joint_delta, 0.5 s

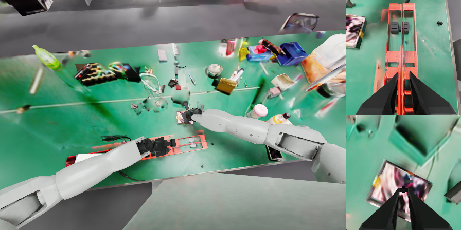R joints -30 -40 73 92 -82 -34 -40, 505 -97 32, 39 14 -91, 33 -94 0, 19. L joints 25 53 -79 -110 15 27 24, 294 55 65, 1 -57 -82, -100 -2 0, 25. Torso joints -274. Base. Head -8 66. Camera 168 50 848, 40 -6 -91, -14 -99 0

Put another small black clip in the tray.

R499502501497502502503495 L500500500500500500500501
